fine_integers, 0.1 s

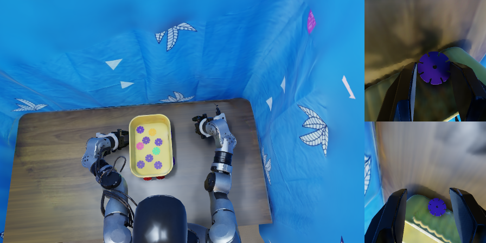R 405 -91 70, 37 40 -84, -86 -20 -47, 38. L 379 174 29, 40 -48 -78, 88 -4 47, 30. Camera 75 -44 1091, 32 0 -95, -4 -100 -1
40485,-9139,7017,-20743,15151,-825,3804,37876,17369,2869,18874,15963,-37,3026

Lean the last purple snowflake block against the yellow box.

40490,-9131,7025,-20744,15149,-827,3810,37612,17126,2265,18944,16054,-105,2584
